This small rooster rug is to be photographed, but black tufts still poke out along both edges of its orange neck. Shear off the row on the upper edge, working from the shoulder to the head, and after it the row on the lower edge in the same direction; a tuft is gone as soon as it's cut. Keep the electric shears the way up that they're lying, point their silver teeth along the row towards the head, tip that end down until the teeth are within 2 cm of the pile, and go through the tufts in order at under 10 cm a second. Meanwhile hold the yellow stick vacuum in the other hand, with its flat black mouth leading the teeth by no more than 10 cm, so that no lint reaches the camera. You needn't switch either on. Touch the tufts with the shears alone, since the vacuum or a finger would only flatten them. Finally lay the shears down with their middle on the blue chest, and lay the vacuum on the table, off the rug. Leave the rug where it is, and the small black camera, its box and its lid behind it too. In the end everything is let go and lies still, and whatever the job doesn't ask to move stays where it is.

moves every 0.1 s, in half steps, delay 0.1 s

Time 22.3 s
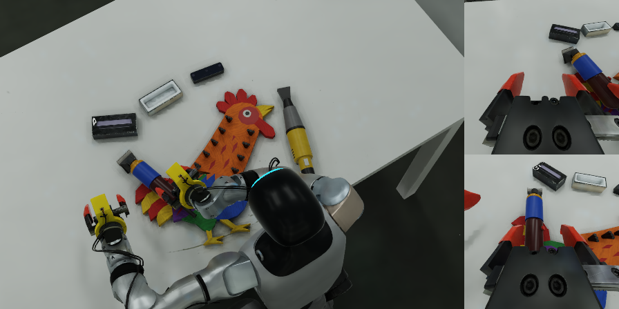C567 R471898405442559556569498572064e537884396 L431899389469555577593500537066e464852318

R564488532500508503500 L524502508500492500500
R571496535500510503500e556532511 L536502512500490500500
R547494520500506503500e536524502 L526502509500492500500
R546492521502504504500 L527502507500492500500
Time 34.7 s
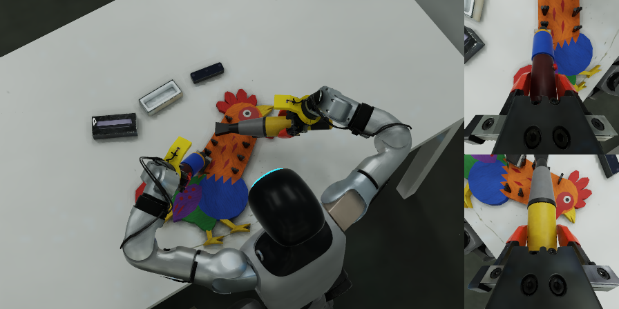C567 R537894437447585503507501600047e593853408 L477892403519593532586501449040e461852350

R523502527 L522500528
R523502527500506500490 L526504529
R523502527500506497490 L522500531
R523502527500506497490 L521496533
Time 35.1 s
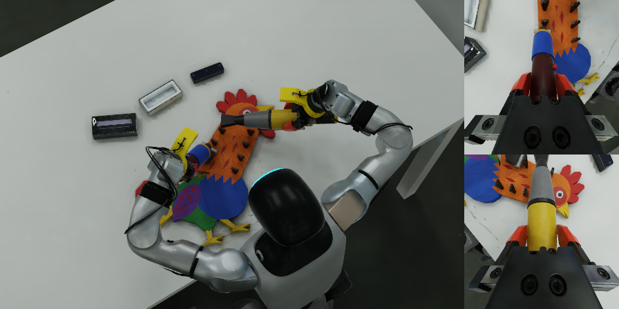C567 R540894441447585505510500600047e594853408 L480893408519593532586500449040e464851356

R523502527 L519496531
R520500527500506500490 L519496531
R520500527 L518496533e520480527
R518498526500506500490 L517494535e521478525
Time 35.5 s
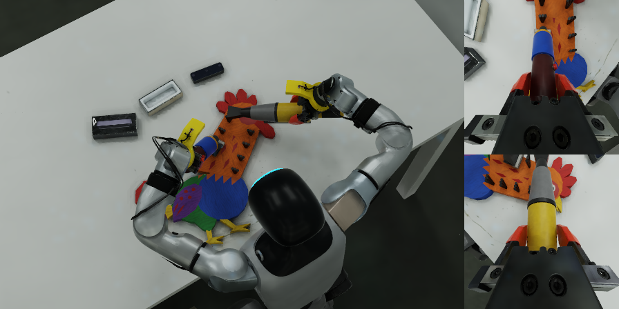C567 R544895446448585507513500599047e593853408 L484892414519593532586500449040e467850362

R518498526 L520496534
R520498527500506500490 L525502531
R520500527 L521498533
R520500527500506500490 L520494534
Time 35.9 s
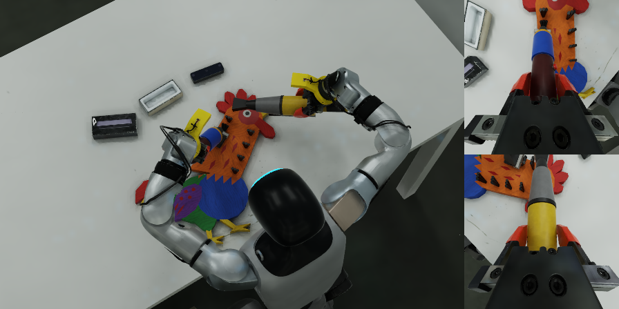C567 R547894451448585508516500599047e593854409 L488893419520593531586499449040e471849367

R520500527 L518492536
R520500527500506500490 L517492535
R517496525 L514486532
R516494522498506499490 L510480530
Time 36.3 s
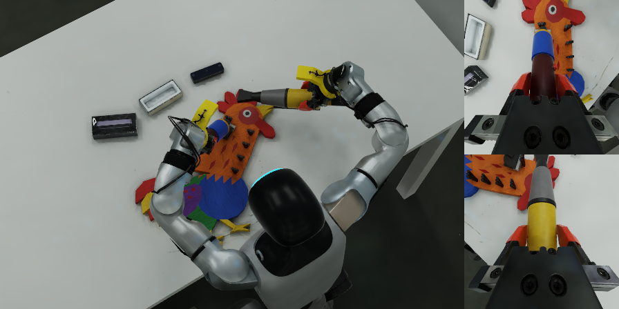C567 R550894455448585510518500598047e591854410 L491892425520593531586498449040e476847371

R510490510498502499490 L504466515
R507490500498498499490 L500458500502502501490
R498488476500488500490 L490466466502506501490
R492486460500482500490 L484478437500508503490
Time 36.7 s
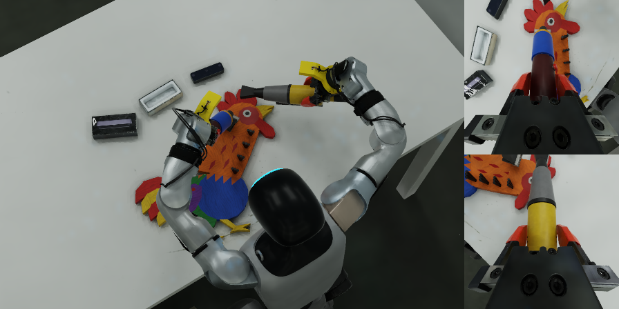C567 R551893456448585509517500598047e591854410 L491887425520592532585499448040e477844371

R487488453500480500490 L492486430499508502490e453484446
R476488448499476504490 L509488427498514499490e461482444
R480488446498476503490 L509490423500516497490
R480488443498474503490 L499494417500512500490
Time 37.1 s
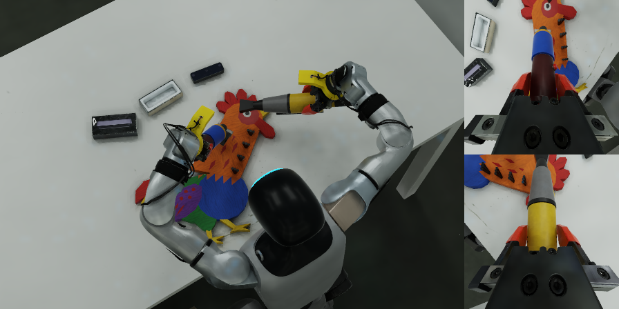C567 R550891448449586502504500600047e594851407 L487884412520593532584501446040e469842362

R482490457498482503490 L505496439498510499490
R487496456498484503490 L514498441500512497490
R489500450499484502490 L508500434501512498490e485488439
R490500443499482502490 L502502422500510500490e484486427
